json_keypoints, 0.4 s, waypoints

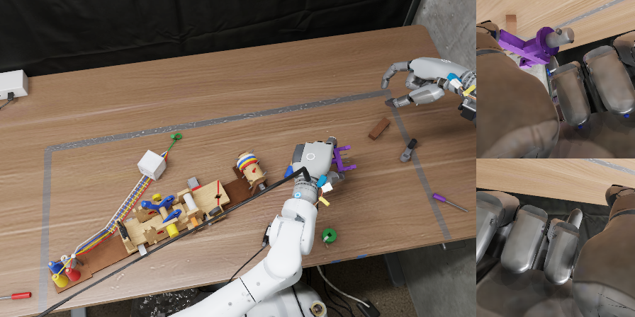R 568 -364 309, 7 52 -85, -98 17 2, 32, tips -63 -142 233, -60 -184 233, -30 -145 134, -9 -147 131, 10 -153 122. L 507 -256 134, 26 -44 -86, 96 4 27, 58, tips -68 135 226, -68 206 227, -30 153 127, -9 155 123, 10 161 115. Camera 47 80 1131, 46 -9 -88, -19 -98 0
{"right": {"points": [558.7, -425.9, 411.1, 593.3, -368.3, 308.3, 542.0, -359.4, 309.3], "thumb": [-63.2, -142.2, 232.6], "index": [-60.1, -184.3, 233.4], "middle": [-30.0, -144.6, 134.2], "ring": [-8.9, -146.8, 130.5], "little": [10.0, -153.5, 122.4]}, "left": {"points": [476.0, -203.2, 237.1, 544.7, -254.3, 144.5, 470.3, -257.2, 123.3], "thumb": [-67.7, 135.2, 225.5], "index": [-67.8, 206.3, 226.5], "middle": [-29.8, 152.9, 127.1], "ring": [-9.1, 154.8, 123.3], "little": [10.4, 160.5, 115.1]}}

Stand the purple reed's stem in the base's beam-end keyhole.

{"right": {"points": [563.9, -419.7, 385.9, 585.7, -340.2, 294.9, 536.6, -329.8, 306.8], "middle": [-29.9, -144.5, 134.2], "ring": [-9.0, -146.8, 130.5]}, "left": {"points": [470.5, -152.4, 314.3, 541.0, -203.8, 230.2, 512.2, -203.1, 212.4], "ring": [-9.0, 154.7, 123.5]}}
